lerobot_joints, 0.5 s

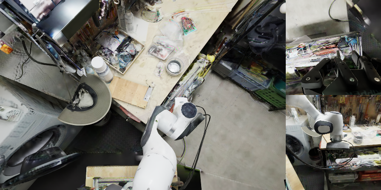R joints -5 12 -25 -130 9 143 -79, 463 -276 -3, 1 -2 -100, -67 74 -2, 35. Camera 369 -73 1013, 23 0 -97, -1 -100 0
{"j1.pos": -4.9, "j2.pos": 12.1, "j3.pos": -25.3, "j4.pos": -130.3, "j5.pos": 9.2, "j6.pos": 142.6, "j7.pos": -79.4, "grip.pos": 40}

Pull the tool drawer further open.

{"j1.pos": -13.8, "j2.pos": 33.2, "j3.pos": -16.7, "j4.pos": -115.8, "j5.pos": 19.2, "j6.pos": 146.9, "j7.pos": -97.4, "grip.pos": 41}
